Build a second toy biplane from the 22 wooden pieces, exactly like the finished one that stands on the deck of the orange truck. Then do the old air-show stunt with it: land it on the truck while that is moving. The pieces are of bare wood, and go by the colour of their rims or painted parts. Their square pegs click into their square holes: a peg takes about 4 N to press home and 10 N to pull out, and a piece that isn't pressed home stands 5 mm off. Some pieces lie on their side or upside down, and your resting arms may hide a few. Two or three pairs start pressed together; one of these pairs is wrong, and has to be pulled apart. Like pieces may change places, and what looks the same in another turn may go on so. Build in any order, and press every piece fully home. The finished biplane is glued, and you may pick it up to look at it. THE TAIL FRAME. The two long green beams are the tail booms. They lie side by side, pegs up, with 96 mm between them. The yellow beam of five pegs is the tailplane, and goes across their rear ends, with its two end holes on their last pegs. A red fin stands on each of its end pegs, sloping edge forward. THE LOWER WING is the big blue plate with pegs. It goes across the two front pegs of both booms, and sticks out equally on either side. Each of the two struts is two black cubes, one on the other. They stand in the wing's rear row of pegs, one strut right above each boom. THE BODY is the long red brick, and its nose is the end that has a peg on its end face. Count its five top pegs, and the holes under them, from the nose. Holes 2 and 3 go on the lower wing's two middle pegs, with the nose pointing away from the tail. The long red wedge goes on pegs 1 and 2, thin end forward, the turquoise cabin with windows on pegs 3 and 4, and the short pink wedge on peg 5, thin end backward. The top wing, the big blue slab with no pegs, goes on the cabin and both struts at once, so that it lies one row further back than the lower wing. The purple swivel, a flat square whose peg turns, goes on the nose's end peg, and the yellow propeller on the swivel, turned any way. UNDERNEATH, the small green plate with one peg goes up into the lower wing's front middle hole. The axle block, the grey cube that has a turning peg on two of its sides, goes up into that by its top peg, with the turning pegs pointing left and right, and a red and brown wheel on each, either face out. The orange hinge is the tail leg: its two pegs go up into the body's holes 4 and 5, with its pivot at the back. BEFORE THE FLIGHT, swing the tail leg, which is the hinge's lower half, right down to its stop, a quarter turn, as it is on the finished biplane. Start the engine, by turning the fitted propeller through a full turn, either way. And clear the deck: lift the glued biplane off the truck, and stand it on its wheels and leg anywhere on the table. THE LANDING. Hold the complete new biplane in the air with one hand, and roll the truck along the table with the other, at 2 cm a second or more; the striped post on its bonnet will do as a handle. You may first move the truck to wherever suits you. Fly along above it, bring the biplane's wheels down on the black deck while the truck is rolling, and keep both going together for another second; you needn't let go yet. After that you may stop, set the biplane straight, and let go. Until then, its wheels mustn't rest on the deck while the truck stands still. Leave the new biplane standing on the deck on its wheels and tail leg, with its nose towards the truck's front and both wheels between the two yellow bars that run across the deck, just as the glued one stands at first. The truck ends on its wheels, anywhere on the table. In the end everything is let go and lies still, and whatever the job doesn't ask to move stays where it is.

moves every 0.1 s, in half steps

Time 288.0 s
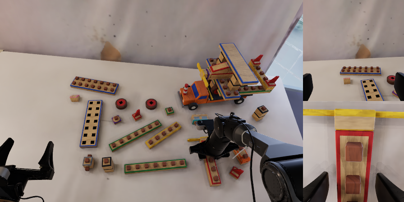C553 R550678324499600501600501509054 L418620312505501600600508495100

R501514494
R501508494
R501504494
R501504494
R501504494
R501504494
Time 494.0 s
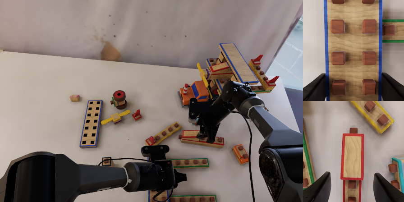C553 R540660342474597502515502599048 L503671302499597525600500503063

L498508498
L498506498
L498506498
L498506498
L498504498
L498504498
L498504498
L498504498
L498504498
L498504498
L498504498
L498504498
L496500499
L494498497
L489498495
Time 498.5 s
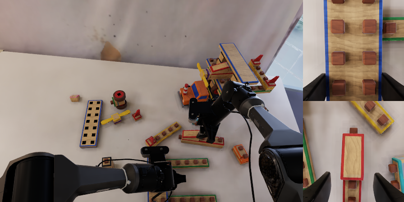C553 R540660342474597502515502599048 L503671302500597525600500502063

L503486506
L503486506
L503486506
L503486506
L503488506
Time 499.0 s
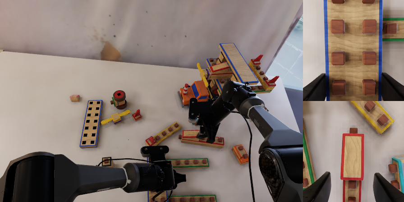C553 R540660342474597502515502599048 L503671302499597524600501503063

L505490505
L505492503
L504494501
L502496502
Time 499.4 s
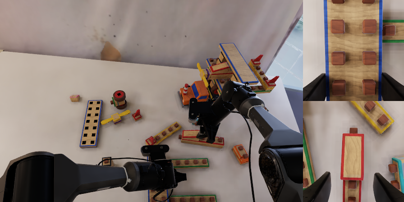C553 R540660342474597502515502599048 L503671302499597524600500503063

L502496500
hold
hold
L504498499
L506498497
L506500497
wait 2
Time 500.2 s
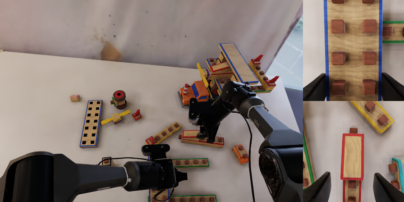C553 R540660342474597502515502599048 L504670303500597525600500503063

L500504498
L500504500
L500504500
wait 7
L498500498
L495500497498500498490
L496500499
L496502499
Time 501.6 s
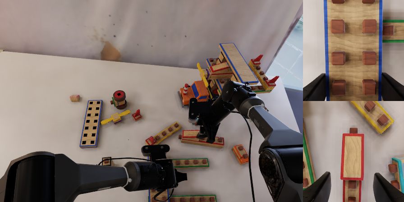C553 R540660342474597502515502599048 L503671302499597524600500503063

L496500499
hold
hold
hold
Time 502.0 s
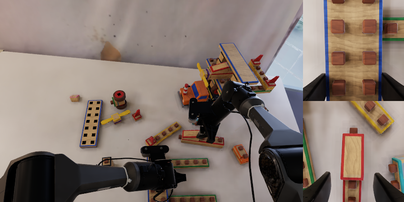C553 R540660342474597502515502599048 L503671302498597523600501503063

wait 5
L500502500
L500504500502502502490
L500504500
L500506500
L500508502
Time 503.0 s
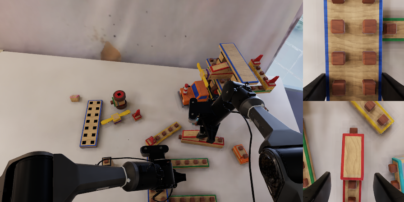C553 R540660342474597502515502599048 L503671302499597523600500503063

L498510502
L498510502
L498512502
L500510502
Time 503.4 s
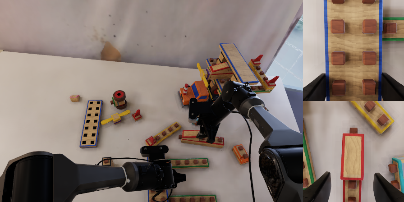C553 R540660342474597502515502599048 L503671302500597523600499503063

L498510502
L498510502
L498508502
L498508502
L498510502
L498508500
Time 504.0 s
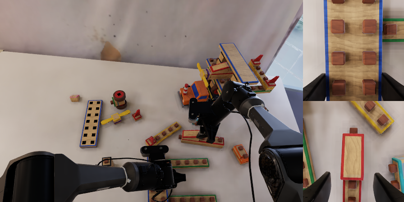C553 R540660342474597502515502599048 L503672302500597524600500503063

L498506500
L500504500
L500504500
hold
L498500498
L495496497
L493496495
L491498493
L492498501
L491498507
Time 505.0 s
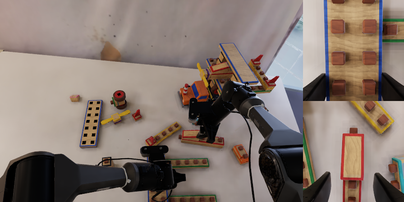C553 R540660342474597502515502599048 L503672302500597525600500503063

L499500508
L505500507
L508500497
L509500489
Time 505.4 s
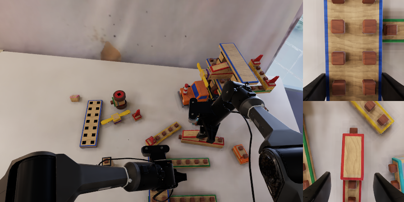C553 R540660342474597502515502599048 L504672303500597525600499503063

L504500487
L496500488
L490500487
L488500486498502500490
